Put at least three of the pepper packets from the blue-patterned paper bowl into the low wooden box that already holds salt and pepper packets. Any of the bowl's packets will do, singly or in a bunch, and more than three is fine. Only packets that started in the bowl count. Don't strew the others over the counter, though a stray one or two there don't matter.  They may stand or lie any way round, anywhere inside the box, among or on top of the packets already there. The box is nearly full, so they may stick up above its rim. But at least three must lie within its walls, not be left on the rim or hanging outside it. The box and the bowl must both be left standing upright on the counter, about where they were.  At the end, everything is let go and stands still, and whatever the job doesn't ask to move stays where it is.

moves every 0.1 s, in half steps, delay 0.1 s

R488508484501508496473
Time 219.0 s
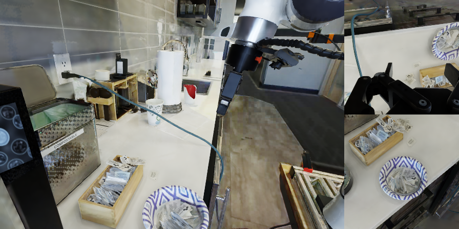C524 R535548359479598495463487408087e657452320

R478516469501516494473
R463528449503526490475
R449536436502532488485
R452534442502530488494
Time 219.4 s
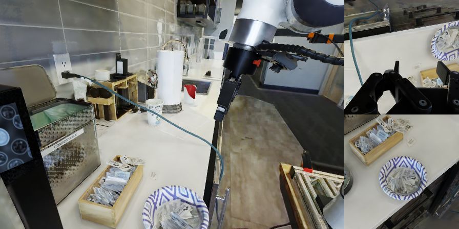C524 R533550354482598498456490411063e653451319

R447538441500532488500
R445540441500534488500
R451534450501532490500
R448540447500534488500
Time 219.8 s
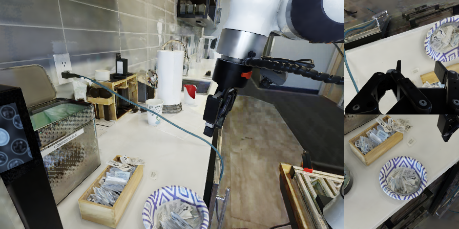C524 R527556345488599502443494418060e644448319

R446544447500536488500
R452540456502532488500
R449546454502532488500
R447550455504534485500
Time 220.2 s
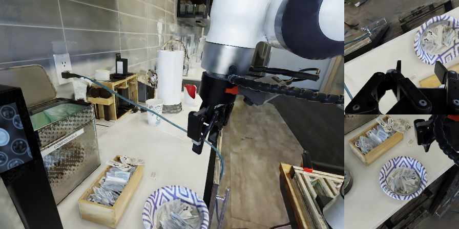C524 R521561336494600503430498428060e633446320

R454546462504530487500
R454554460504532485500
R454558458504534485500
R459552465504530487500
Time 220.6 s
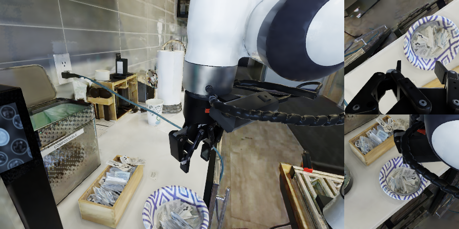C524 R515568328500600505420503440060e620446322

R461558463504532485500
R463560467504530485500
R468558470504530485500
R477544481502522488500
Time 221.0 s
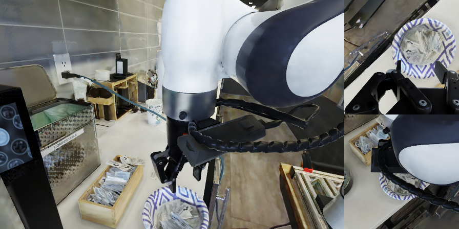C524 R510577322506600505413508452060e608448326

R482538486501516490500
R489532491503510492500
R491528493503506494500
R493526491503506495500
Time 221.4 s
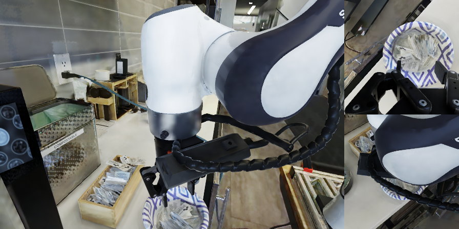C524 R507583320510599504410511459060e599450329

R495522491503504495500
R493520493
R493518493
R493518491
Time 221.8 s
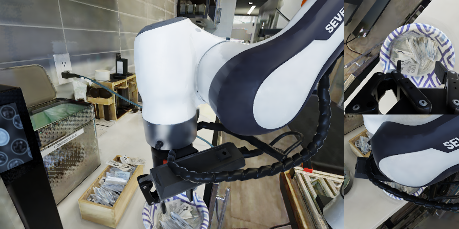C524 R507586319512599504409513460060e595452330

R493518491504504499500
R493514493
R493510495
R494504497
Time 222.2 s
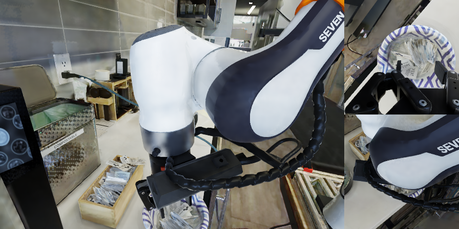C524 R506588318513599505409514461060e593453331

R496502499
R496500499
hold
hold
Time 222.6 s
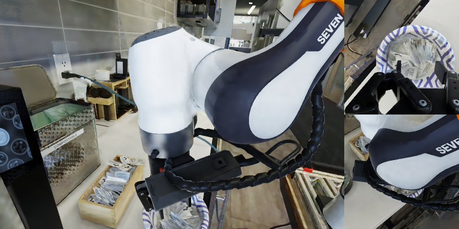C524 R506589318513599505409514461060e592453331

hold
hold
hold
hold
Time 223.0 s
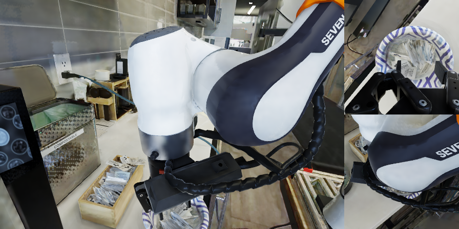C524 R506589317513599506409514462060e592453331

hold
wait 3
R496510499
R492520497
R494528497
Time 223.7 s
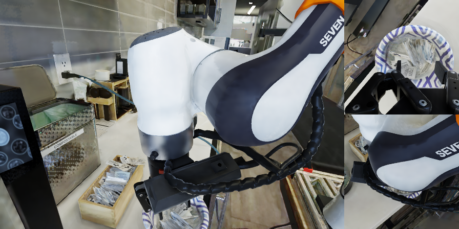C524 R505589317513599506409514462060e592453331

R495532497
R498530498
R498528498
R498524500
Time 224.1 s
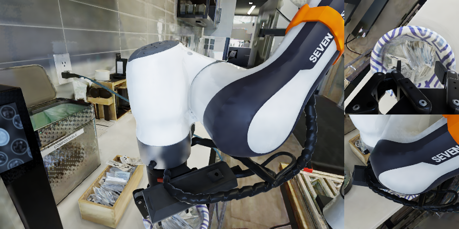C524 R505594317513599506409514461060e589455332

R500520500
R500516500
R502514500
R502508500
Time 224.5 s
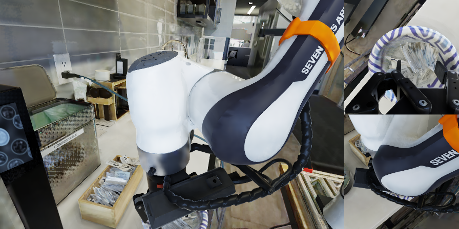C524 R505597317513599506409514461060e587456333

R502504500
R502504500500500500460
R502506500500500500460
R502506500500500500460
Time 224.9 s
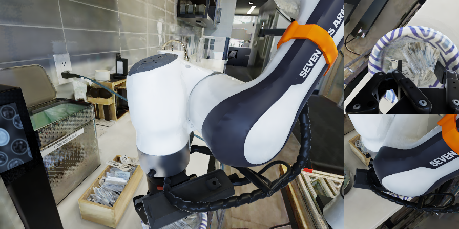C524 R505598317513599506409514461053e586456333

R502506502500500500460
R504488501500500500461
R506472501500500498463
R503444504498490500464
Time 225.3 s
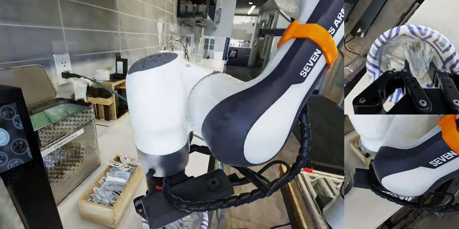C524 R504597317512599506409514461036e586456333

R501416506496478501465
R486390516494464501468
R473374526492456501468
R460388536492456501468
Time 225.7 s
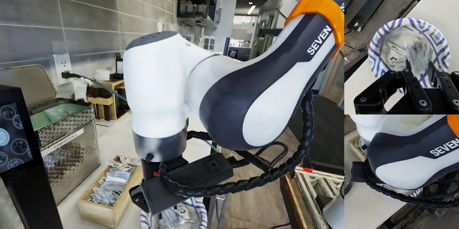C524 R501588318509599506413511452032e590454331

R451410543492456501490
R453438541492462499490
R447462542490462497490
R439476543490462497490
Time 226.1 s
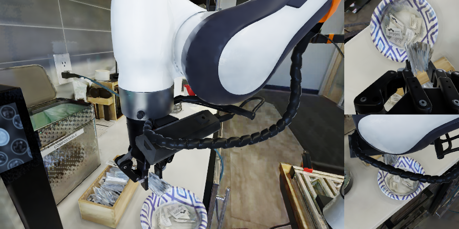C524 R492575325504600507425507435032e594452331

R439486541490464497490
R431496544490464497490
R429500544492464497490
R431502544492466497490
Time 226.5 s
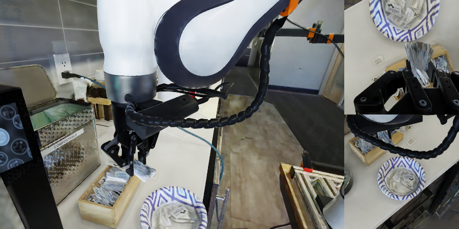C524 R482573331501600504437504423032e589455335

R450502533493474495490
R460504530495476495490
R465504525495478497490
R469504524497480496490
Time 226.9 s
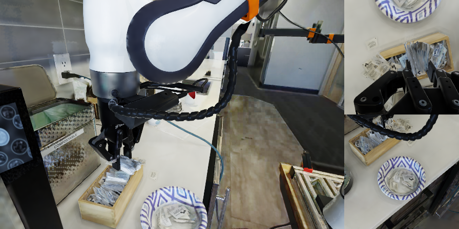C524 R473574336500600502446502416032e583459338

R475502524497482496490
R481502523497484496490
R485500520497486496490
R487500520497486496490
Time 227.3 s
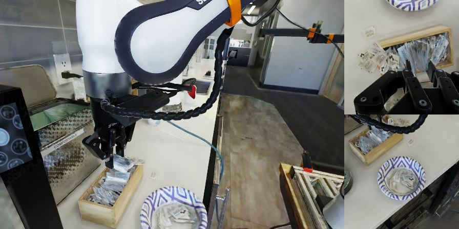C524 R468575338499600502453501412032e580461340

R488498518497488496490
R490498517497488496490
R492498517497490494490
R498498514497492494490
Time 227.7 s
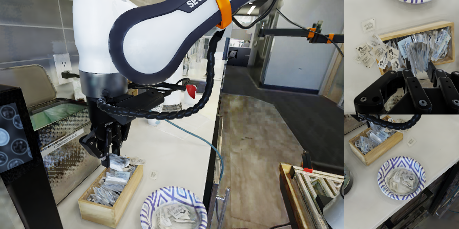C524 R466575339498600501456500410032e578463341

R502496512497494494490
R505496509497494496490
R507494509497494496490
R509494509499494496490
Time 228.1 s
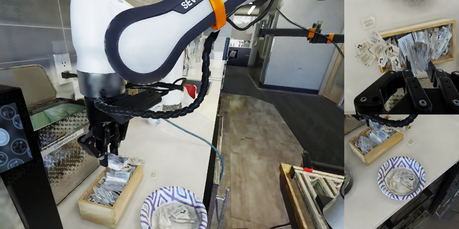C524 R465575340498600501457500410032e577464342

R509494507499496496490
R509494505
R506496503
R504496499
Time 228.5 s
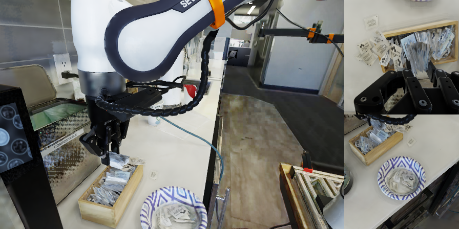C524 R465575341499600501459500409032e577464342

R504498497
R501498496
hold
hold
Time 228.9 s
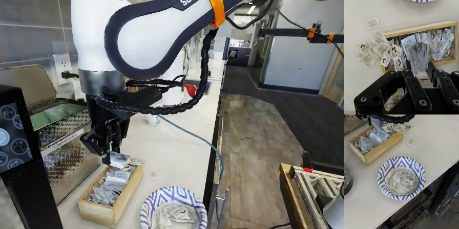C524 R466575341500600500459500409032e577464342

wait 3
R500510500
R500520500
R498532498
R498540498
R496544499
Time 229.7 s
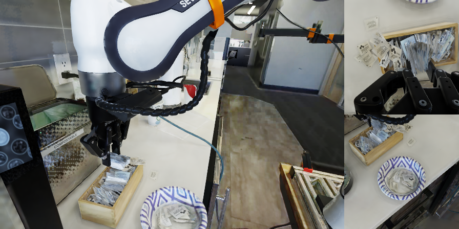C524 R466576341501600500459500409032e576464343

R492542499
R490534501
R490526501
R490518501
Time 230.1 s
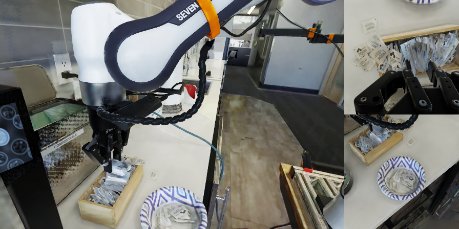C524 R466581340502600499460500408032e575466343

R490512501
R492510501503502506532
R492510501503502506532
R494510501503502504532
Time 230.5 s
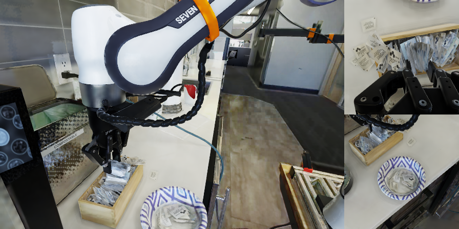C524 R466581341501600499460500408035e574466344

R498510498500502502525
R500506498500502500516
R502502498500502500507
hold
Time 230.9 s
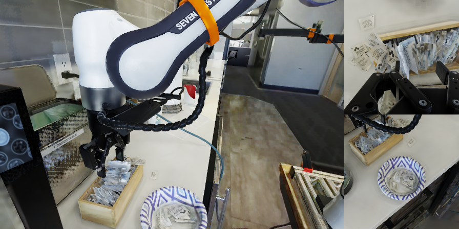C524 R465583341500600500459500409064e574466343

hold
hold
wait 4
R502472500
R502448500
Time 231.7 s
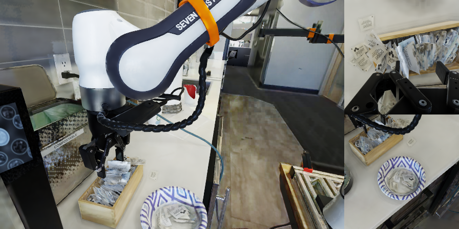C524 R465583341500600500459500409063e574466343

R514414500
R530388498
R531408494
R527438492497498496500
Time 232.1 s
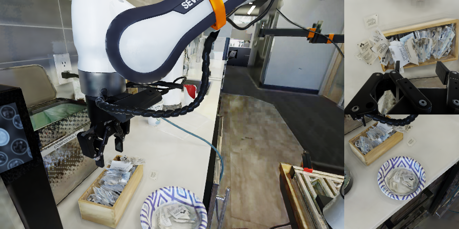C524 R465573341498600502458501409063e577463342

R523474491495496495500
R521496491495496495500
R517504492493496495500
R515502492493496495500
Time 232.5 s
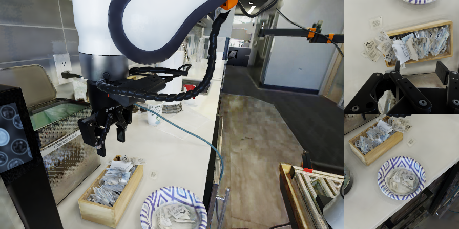C524 R466567341498600503457502410063e581460340

R511498494495496497500
R506494497
R504494499
R502494500
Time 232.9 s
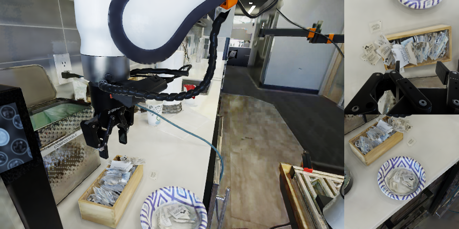C524 R468568340500600500459500409063e581460340

hold
hold
hold
hold
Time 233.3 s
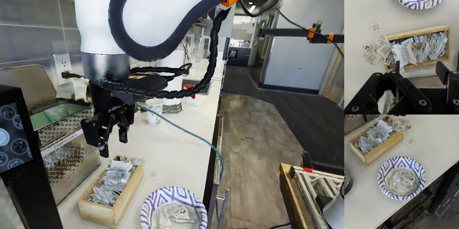C524 R468567340500600500459500409063e582460340

hold
hold
hold
hold
